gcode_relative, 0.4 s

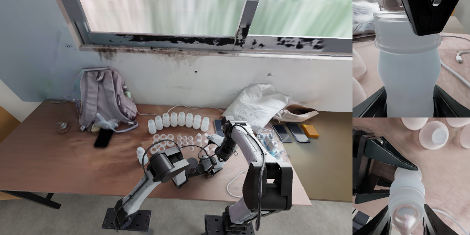R 276 -217 113, -2 0 -100, 70 -71 -1, 37. L 274 -210 34, 35 -93 -9, -94 -35 1, 50. Camera -87 -3 799, 67 4 -74, 6 -100 0

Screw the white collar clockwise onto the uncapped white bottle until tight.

T1 G91 G1 X-0.1 Y0.3 Z-0.2 A-0.1 B-0.4 C-38.8 S32.3
T2 G91 G1 X0.0 Y0.0 Z0.0 A0.0 B0.0 C0.0 S8.3
